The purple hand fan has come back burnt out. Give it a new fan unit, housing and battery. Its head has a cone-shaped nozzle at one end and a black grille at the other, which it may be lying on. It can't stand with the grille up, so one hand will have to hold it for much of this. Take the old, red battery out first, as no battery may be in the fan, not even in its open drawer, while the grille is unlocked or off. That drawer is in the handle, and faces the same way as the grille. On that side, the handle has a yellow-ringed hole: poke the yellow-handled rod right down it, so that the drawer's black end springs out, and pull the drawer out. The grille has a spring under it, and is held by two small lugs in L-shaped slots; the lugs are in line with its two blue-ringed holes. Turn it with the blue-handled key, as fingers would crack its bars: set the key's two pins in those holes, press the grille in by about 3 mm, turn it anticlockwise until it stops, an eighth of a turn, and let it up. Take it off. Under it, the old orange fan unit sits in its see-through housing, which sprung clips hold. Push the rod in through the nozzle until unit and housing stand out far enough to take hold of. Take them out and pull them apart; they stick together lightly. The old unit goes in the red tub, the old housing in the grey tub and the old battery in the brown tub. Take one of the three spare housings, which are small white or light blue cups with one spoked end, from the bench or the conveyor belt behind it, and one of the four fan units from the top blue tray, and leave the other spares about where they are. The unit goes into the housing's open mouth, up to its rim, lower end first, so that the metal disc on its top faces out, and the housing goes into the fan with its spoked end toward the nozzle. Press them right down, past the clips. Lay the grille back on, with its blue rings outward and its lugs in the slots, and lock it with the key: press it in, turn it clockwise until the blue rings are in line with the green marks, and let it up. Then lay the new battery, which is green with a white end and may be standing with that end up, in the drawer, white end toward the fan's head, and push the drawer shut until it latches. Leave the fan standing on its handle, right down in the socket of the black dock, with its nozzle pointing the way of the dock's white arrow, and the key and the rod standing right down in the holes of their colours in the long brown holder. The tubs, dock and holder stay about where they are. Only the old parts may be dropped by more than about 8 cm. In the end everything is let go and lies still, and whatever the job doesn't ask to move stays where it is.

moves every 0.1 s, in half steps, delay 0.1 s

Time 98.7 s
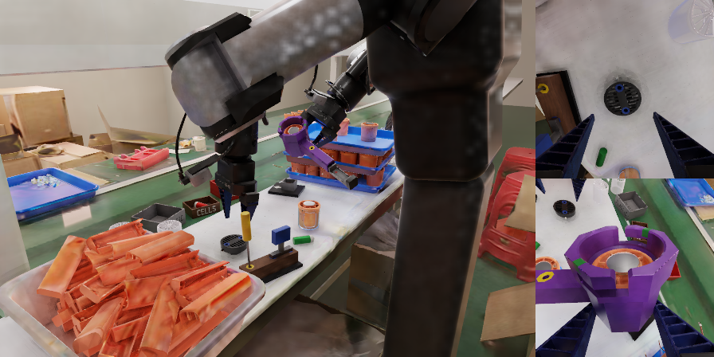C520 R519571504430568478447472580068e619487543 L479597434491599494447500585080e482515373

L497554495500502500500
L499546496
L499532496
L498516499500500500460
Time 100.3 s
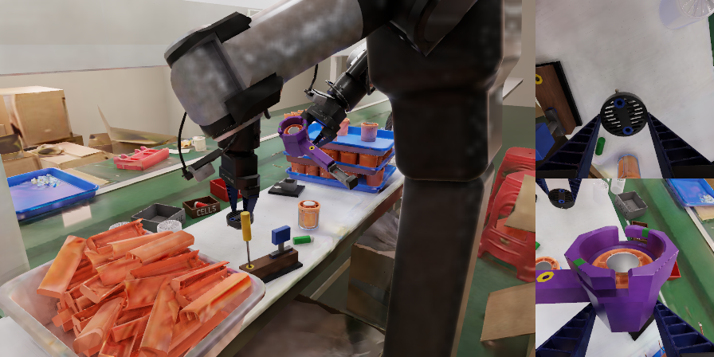C520 R519571504430568478447472580068e619487543 L483592440494600500450497587062e482514374

L545414588525510493490
L547414589526510491490
L549414589524510490490
L547414589523510492490
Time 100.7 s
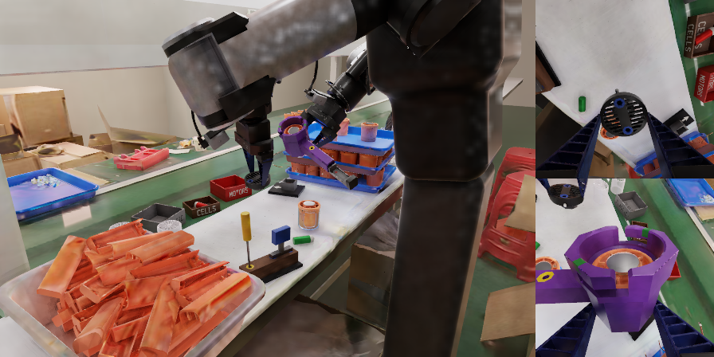C520 R519571504430568478447472580068e619487543 L493575457501599517456485589062e480512380

L547412589525510493490
L548412587526510491490
L550414587524510490490
L547414589524508490490
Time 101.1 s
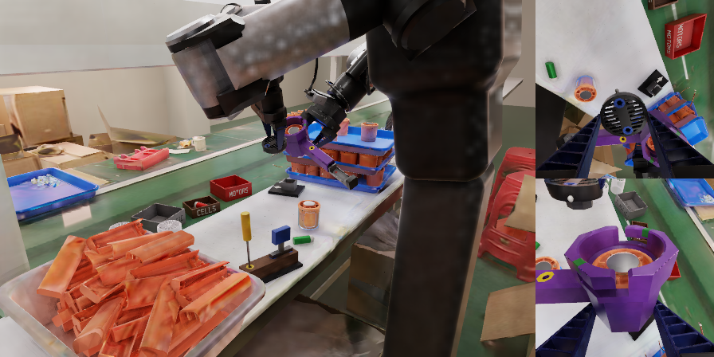C520 R519571504430568478447472580068e619487543 L503558474510594533462473589062e479510390

L547414589524508490490
L533454564516506494490
L523494542507502498490
L509510519
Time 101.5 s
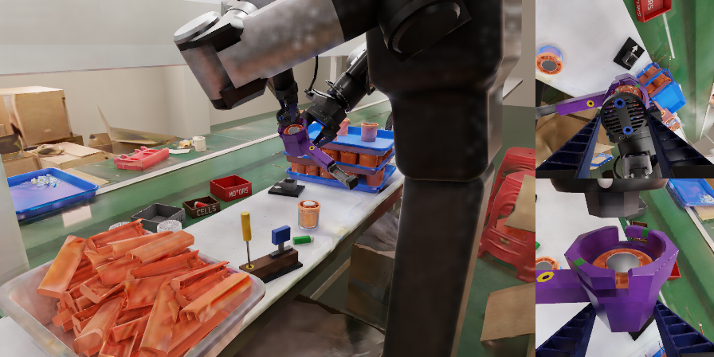C520 R519571504430568478447472580068e619487543 L511546489516588544465463586062e479509400

L504502507
hold
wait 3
L500506506
L503516511
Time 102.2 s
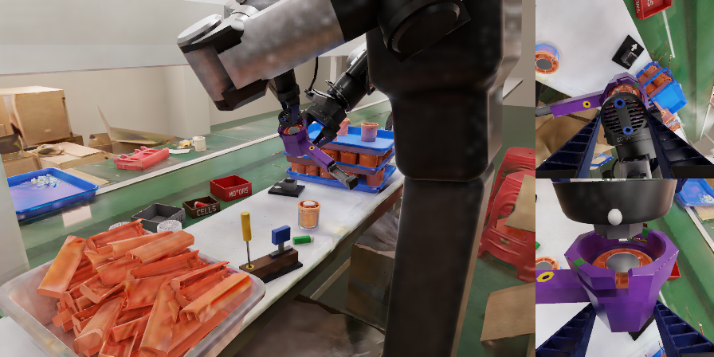C520 R519571504430568478447472580068e619487543 L512547491516588544465463586062e480510402

L505522512499500502490
L505522510
L506518508
L505514506
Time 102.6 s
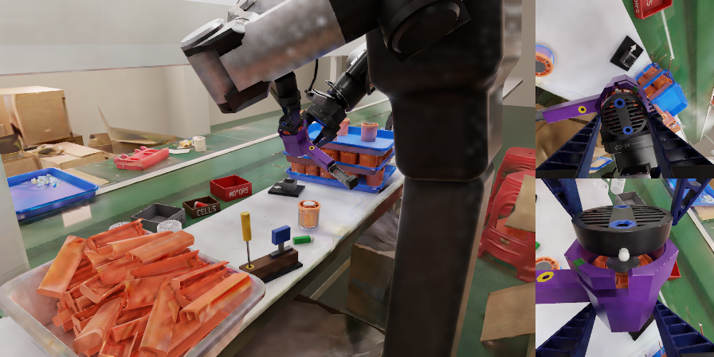C520 R519571504430568478447472580068e619487543 L513551493515588544465463586062e481511403

L503510503
L503510505
L501508502
hold
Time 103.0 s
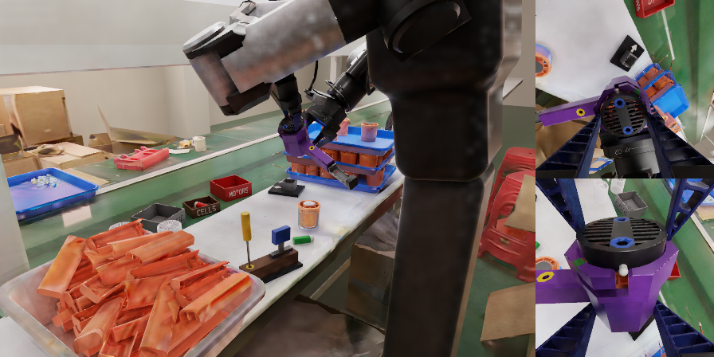C520 R519571505430568479447471580068e619487543 L514553494515588544465463586062e482512404

hold
hold
hold
L500500500502502501520
L500500500502502501520
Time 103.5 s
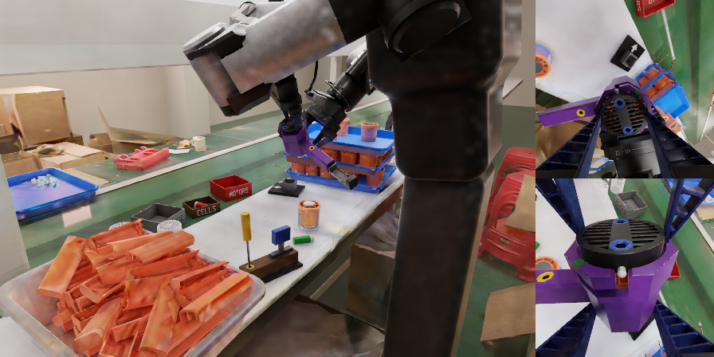C520 R519571505430568479447471580068e619487543 L514553494516588544466463586062e482512404

L500500500500500500517
hold
hold
hold
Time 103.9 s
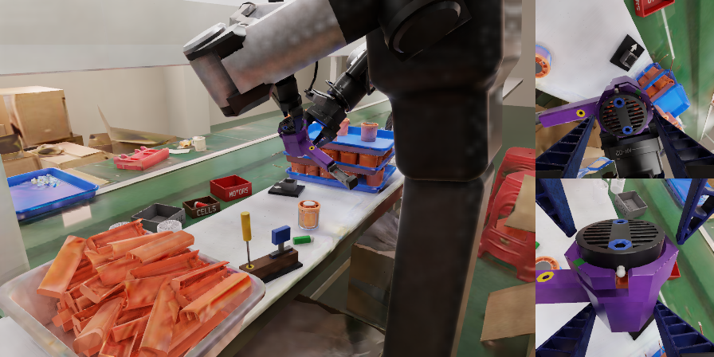C520 R519571505430568479447471580068e619487543 L514553494516588544466463586080e481512404

hold
L498484493
L494470484
L491472460498510501500
L489484436493522504500
L486518413490538507496
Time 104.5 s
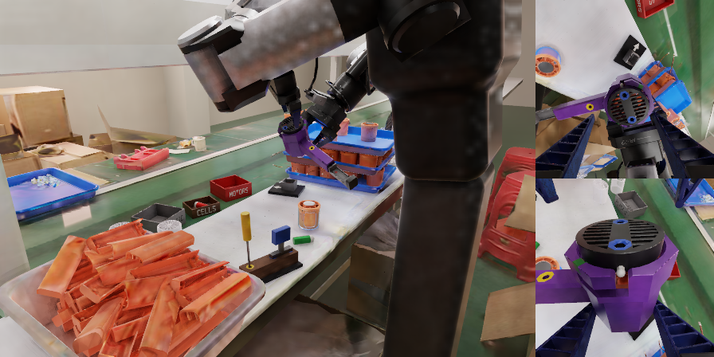C520 R519571505430568479447471580068e619487543 L513549488517589542471464589080e480510400

L485544400487550509500
L484558389483552508494
L486556390481552507500
L486556390481552507494
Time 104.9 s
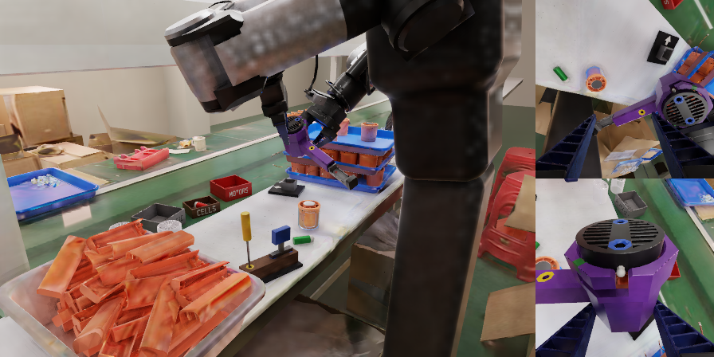C520 R519571505430568479447471580068e619487543 L509558465524594523512474596074e478508388

L488556390483552508500
L487556388483552508494
L489556388481552507500e495478461
L488554390481552507494e494474465
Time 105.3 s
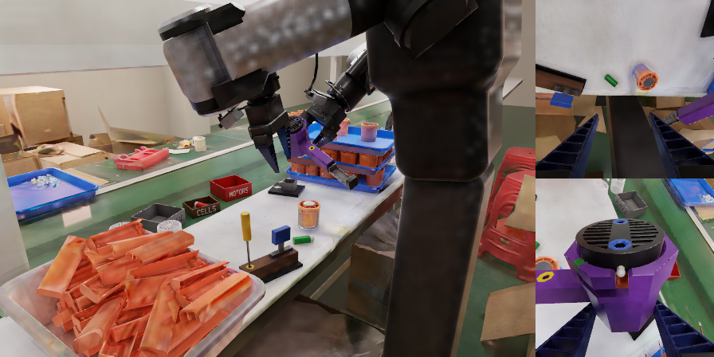C520 R519571505430568479447471580068e619487543 L506568446523597505544485588068e478508381

L488554390483552508500
L489548403485546508495
L494542415486540506500
L496526443491528504500e498482487
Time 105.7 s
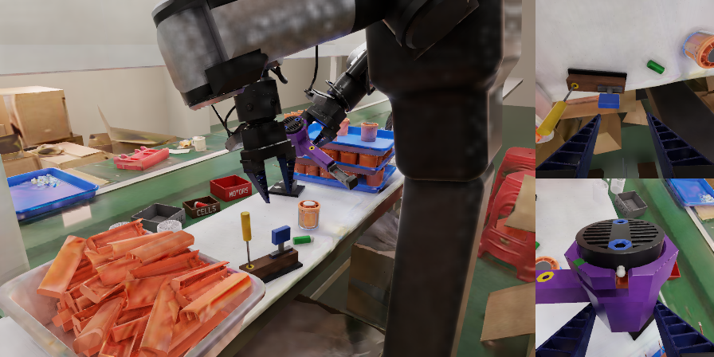C520 R519571505430568479447471580068e619487543 L503580424515598485575499566061e477504374

L499516462494516500500e494478492
L498506485498508501500
L502502494
hold
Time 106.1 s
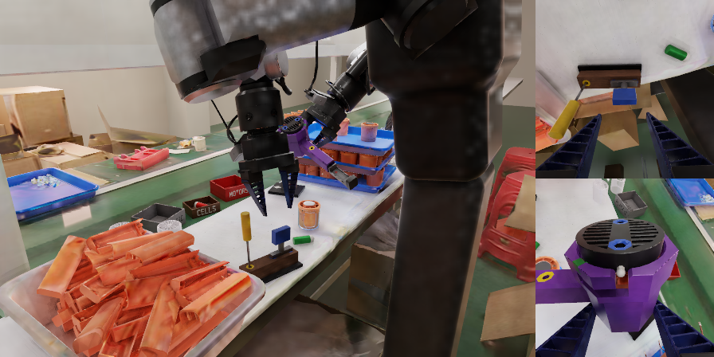C520 R519571505430568479447471580068e619487543 L503582419513597481580501560061e477502373

hold
hold
L502514499
L503526497
L509540492
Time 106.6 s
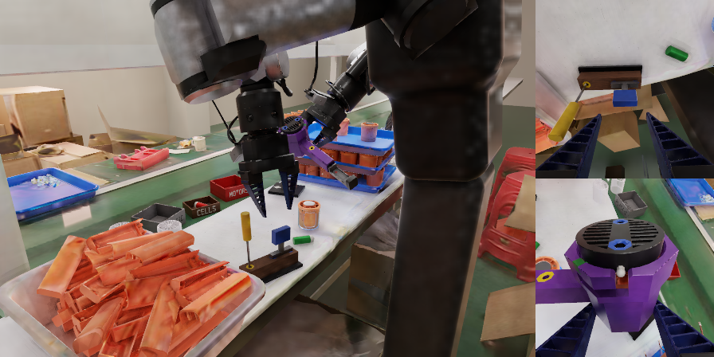C520 R519571505430568479447471580068e619487543 L503583419512597481580502560061e477503373

L509550490
L511544491
L509536492
L506526495
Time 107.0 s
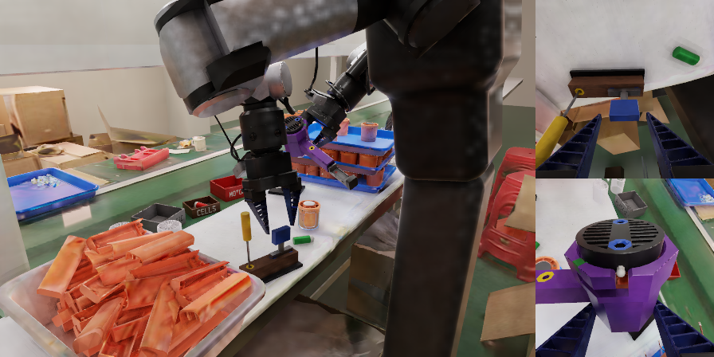C520 R519571505430568479447471580068e619487543 L504591418512597481580502561061e479507372

L506522493
L503514497501500498460
L502508499501500498460
L500504500501500498460
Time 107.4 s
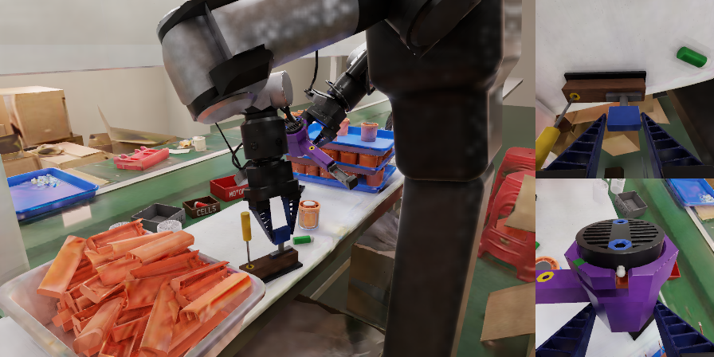C520 R519571505430568479447471580068e619487543 L505595417513597481579501561044e479509372

L501502498500500500461
L500502500500500500461
L500502500500500500461
L501478498502500501490
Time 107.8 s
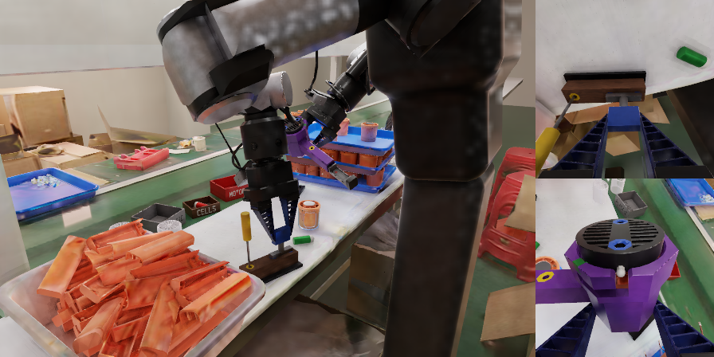C520 R519571505430568479447471580068e619487543 L505595417513597481580501560040e479508372

L501454498504500501490
L502432523509502498490
L503422547511502497490
L502420580516504494490
